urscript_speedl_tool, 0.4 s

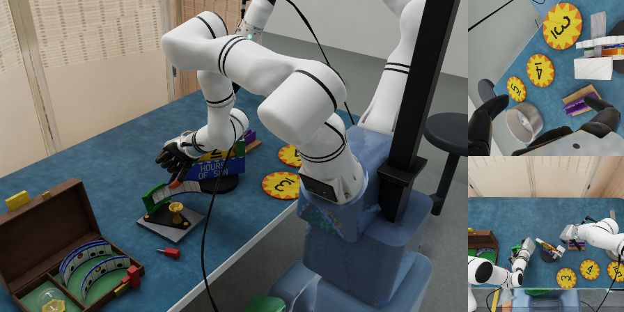R 37 528 1107, 54 84 2, -83 54 -12, 97, tips -1 72 143, -9 155 156, -18 81 95, -35 85 84, -51 84 72. L -166 686 902, -29 90 -31, -22 25 94, 17, tips 0 93 120, 20 111 155, 26 76 99, 42 76 86, 54 81 69. Camera 762, 0 55 84, 100 0 0

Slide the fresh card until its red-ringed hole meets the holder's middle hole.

speedl(in_tool([0.000, 0.000, 0.000, 0.00, 0.00, 0.00]), a=5) # right
rq_move(1) # right
set_thumb([0.000, 0.000, 0.000]) # right
set_index([0.000, 0.000, 0.000]) # right
set_middle([0.000, 0.000, 0.000]) # right
set_ring([0.000, 0.000, 0.000]) # right
set_little([0.000, 0.000, 0.000]) # right
speedl(in_tool([-0.031, -0.006, -0.027, -0.30, -0.02, 0.48]), a=5) # left
rq_move(196) # left
set_thumb([0.000, 0.000, 0.000]) # left
set_index([0.000, 0.002, 0.001]) # left
set_middle([0.000, 0.000, 0.000]) # left
set_ring([0.000, 0.000, 0.000]) # left
set_little([0.000, 0.000, 0.000]) # left
